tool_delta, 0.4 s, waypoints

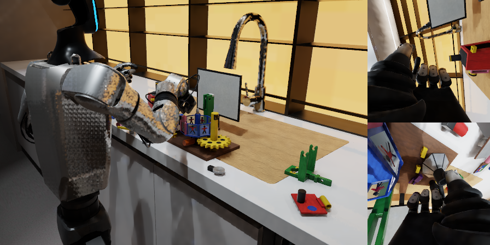R -39 307 958, -43 87 24, -50 -1 -86, 24, tips -5 -77 141, -5 -116 143, 3 -82 91, 19 -84 92, 32 -91 85. L -166 173 1049, 93 -34 -16, 9 -21 97, 25, tips -2 83 138, -2 122 140, 6 89 85, 19 95 84, 32 100 78. Camera 378, 0 33 94, 100 0 0

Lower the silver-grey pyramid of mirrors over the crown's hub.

R484520399498499493476t500500500 L500500500500500500503m500500500r500500500
